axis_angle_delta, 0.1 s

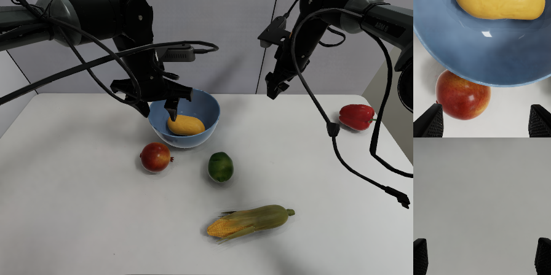R 493 -210 168, 23 5 -97, 76 -64 15, 73. L 377 84 176, 13 -5 -99, -19 -98 3, 58. Camera 10 -22 521, 65 0 -76, 1 -100 0

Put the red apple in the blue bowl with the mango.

right position: 0.0 0.0 0.0; gripper: 7.4
left position: -0.4 0.3 -0.4; rotation: -0.02 -0.21 -0.98 1.9; gripper: 9.8
